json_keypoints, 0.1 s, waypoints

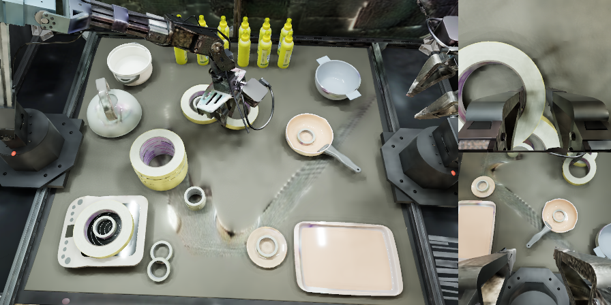R -3 -323 267, -2 51 -86, 100 4 0, 43. L 108 15 32, -19 -18 -96, -87 49 9, 23. Camera -368 2 730, 48 0 -88, 4 -100 2
{"right": {"points": [-0.6, -384.2, 370.8, -34.3, -324.6, 267.4, 28.2, -322.2, 267.4]}, "left": {"points": [130.8, 36.8, 147.5, 88.8, 25.7, 33.6, 126.2, 4.8, 29.9]}}

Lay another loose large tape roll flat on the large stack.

{"right": {"points": [-0.5, -384.9, 370.3, -34.3, -324.4, 267.3, 29.4, -322.7, 267.1]}, "left": {"points": [121.6, 62.5, 227.7, 85.5, 55.4, 112.5, 107.1, 34.3, 111.0]}}
